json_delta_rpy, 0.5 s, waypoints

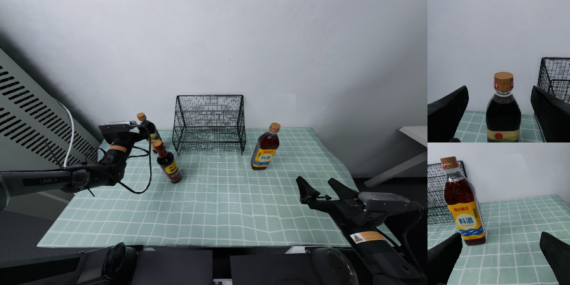R 185 -293 169, 98 1 -21, -1 -99 -11, 100. L 404 347 237, 100 8 3, 8 -100 0, 75. Camera 18 17 530, 69 2 -73, 0 -100 -2

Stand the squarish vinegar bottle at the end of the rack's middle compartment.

{"left": {"position": {"x": 66.3, "y": -1.4, "z": -9.9}, "rotation": {"roll": -0.3, "pitch": -0.4, "yaw": 0.0}, "grip": 0.75}}
